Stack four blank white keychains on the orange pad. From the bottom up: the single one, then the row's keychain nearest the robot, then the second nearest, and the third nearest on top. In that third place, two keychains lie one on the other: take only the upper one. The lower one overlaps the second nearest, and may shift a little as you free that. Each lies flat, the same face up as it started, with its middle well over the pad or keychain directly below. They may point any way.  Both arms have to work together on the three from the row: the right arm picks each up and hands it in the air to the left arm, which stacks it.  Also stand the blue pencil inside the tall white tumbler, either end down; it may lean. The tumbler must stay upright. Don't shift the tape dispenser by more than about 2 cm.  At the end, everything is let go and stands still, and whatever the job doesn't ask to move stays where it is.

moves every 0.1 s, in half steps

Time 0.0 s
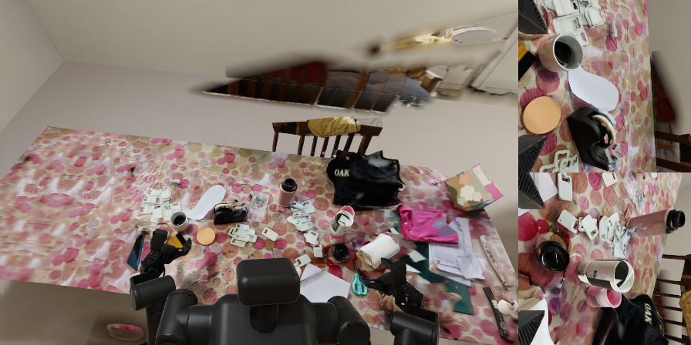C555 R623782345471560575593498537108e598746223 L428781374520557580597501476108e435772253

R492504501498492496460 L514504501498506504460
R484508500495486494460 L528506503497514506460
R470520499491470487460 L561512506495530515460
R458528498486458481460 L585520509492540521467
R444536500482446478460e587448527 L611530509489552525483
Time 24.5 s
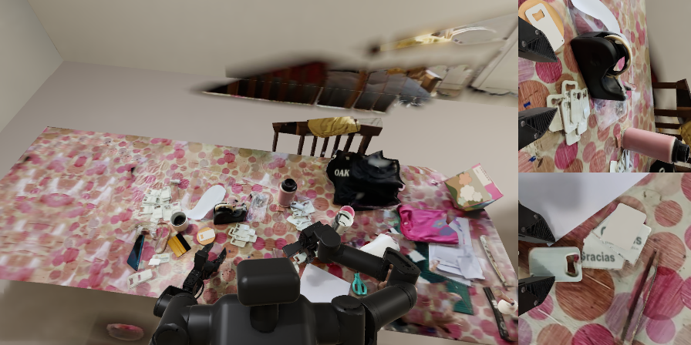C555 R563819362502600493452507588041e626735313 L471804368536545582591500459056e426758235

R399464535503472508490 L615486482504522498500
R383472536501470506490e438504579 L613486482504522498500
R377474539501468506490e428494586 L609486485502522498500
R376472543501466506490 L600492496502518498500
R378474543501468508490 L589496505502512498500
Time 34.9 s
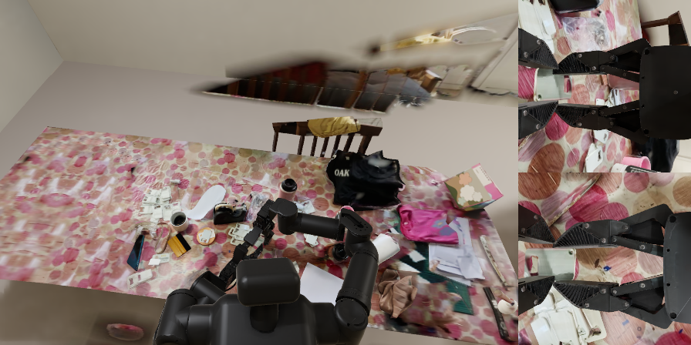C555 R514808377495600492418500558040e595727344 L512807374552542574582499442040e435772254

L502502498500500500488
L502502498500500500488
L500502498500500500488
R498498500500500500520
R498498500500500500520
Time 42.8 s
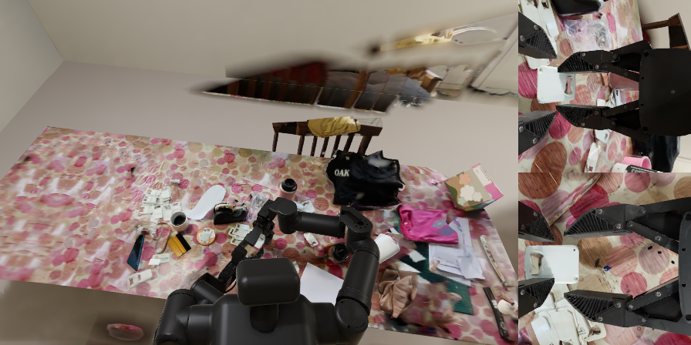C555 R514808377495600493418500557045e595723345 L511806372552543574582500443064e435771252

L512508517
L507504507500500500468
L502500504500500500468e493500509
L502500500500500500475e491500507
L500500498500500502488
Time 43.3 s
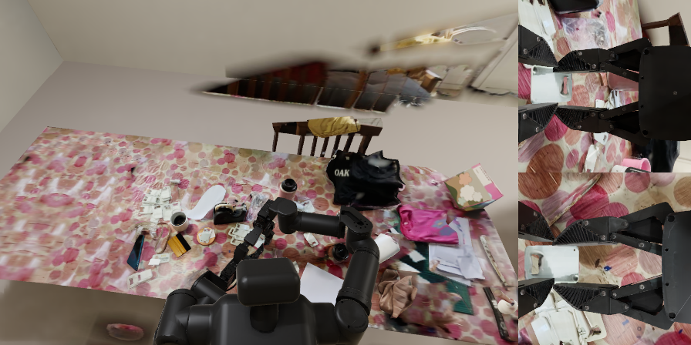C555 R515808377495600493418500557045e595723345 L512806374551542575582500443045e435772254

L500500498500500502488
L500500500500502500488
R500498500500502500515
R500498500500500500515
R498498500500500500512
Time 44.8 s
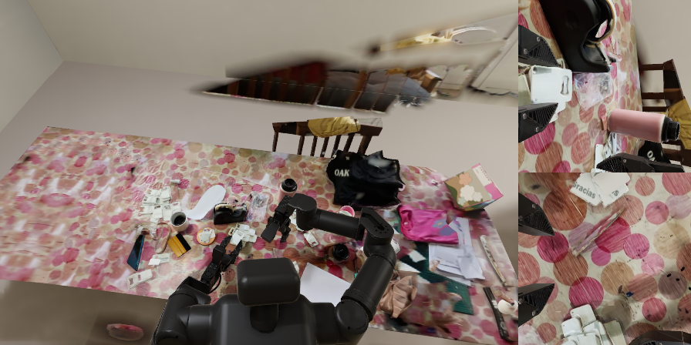C555 R532802378494600493418500558058e609718339 L484807378539537584591500458045e429767246

R539490492 L366516528502476500490
R518494496 L376516527504480500490
R508496499 L384516526504482500490
L402518520502486500490
L419514516500490500490
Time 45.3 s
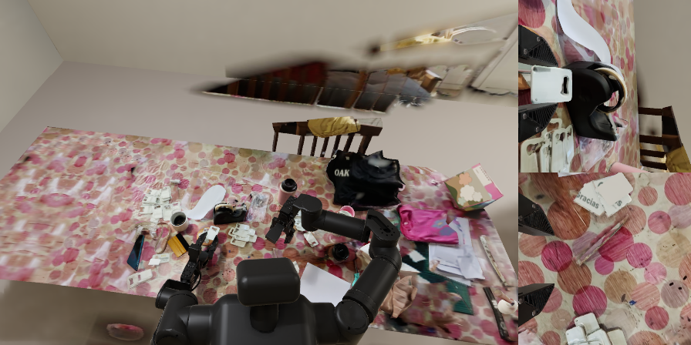C555 R535801377494600493418500558058e612717337 L456811385527535590596500472045e428765245

L443510512500494500490
L461504510
L483504506
L492500503
hold
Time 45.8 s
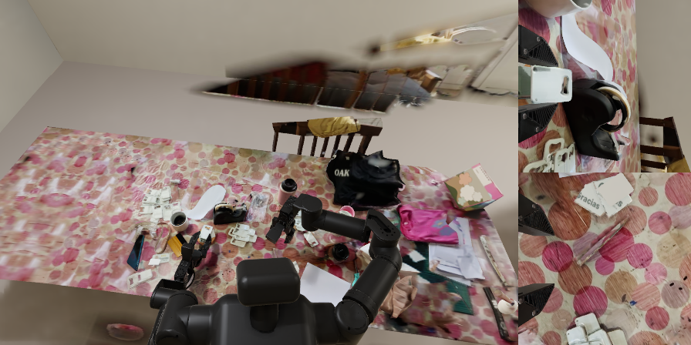C555 R535801377495600493418500558058e613717337 L450812386525535590596500473045e427765246

hold
L500504500
L500510500
L500520500
L504528500
L504526500
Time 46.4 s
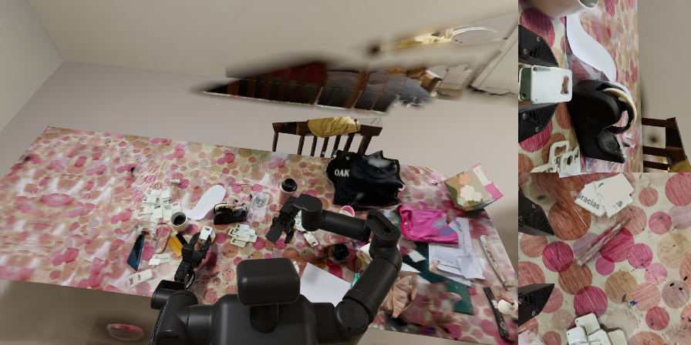C555 R535801377495600493418500558058e613717337 L449815386525535590596500473045e427766247

L504522498
L504512500
L504508500
L504502500500498498520
L504502500500498498520
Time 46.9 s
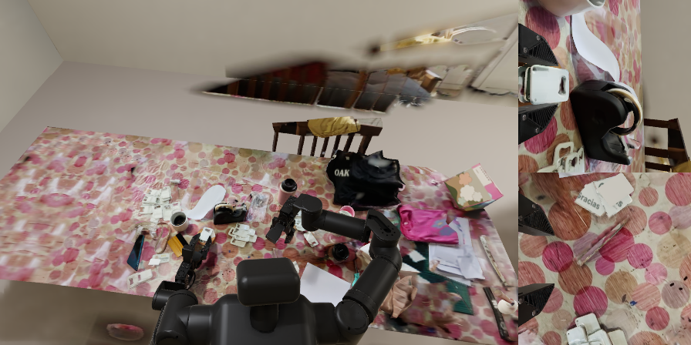C555 R535801377495600493418500558058e613717337 L449818386524535591597500474052e428767247

L504502500500500500517
L504500500500500500507
L501494494
L501486490
L493464471
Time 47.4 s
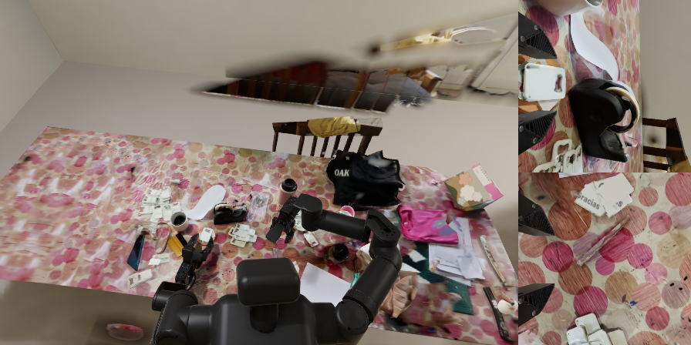C555 R535801377495600493418500558058e613717337 L450815385525534591597499474064e428765245

L488444457
L484434445
L484432441
L485448451
L488464463
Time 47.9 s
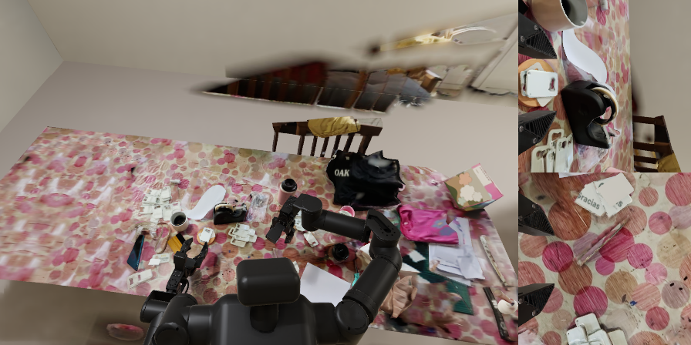C555 R535801377495600493418500558058e613717337 L446800373524534591597500474064e425755233

L494486481
L499496492
hold
hold
hold
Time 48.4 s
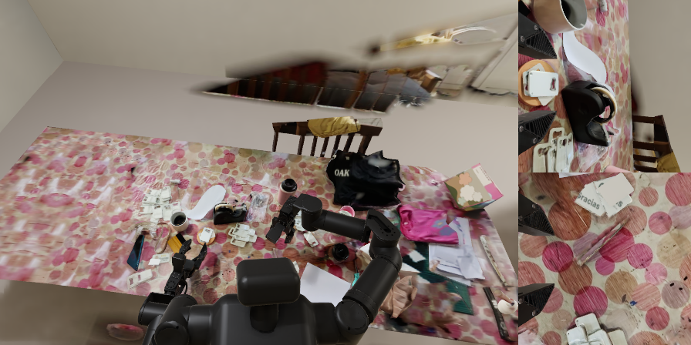C555 R535801377495600493418500558058e613717337 L446799372524534591597500474064e424753231

hold
hold
hold
hold
hold
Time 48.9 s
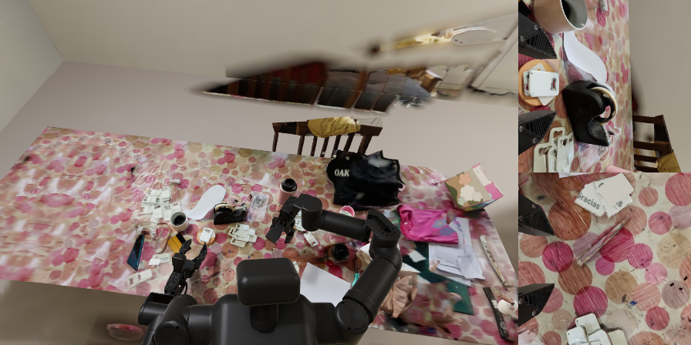C555 R535801377495600493418500558058e613717337 L446799371524534591597500474064e424753231

hold
hold
hold
hold
hold
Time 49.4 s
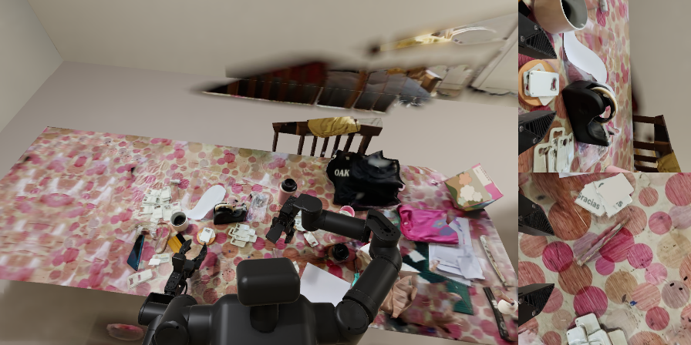C555 R535801377495600493418500558058e613717337 L446799371524535591597500474064e424753231

done
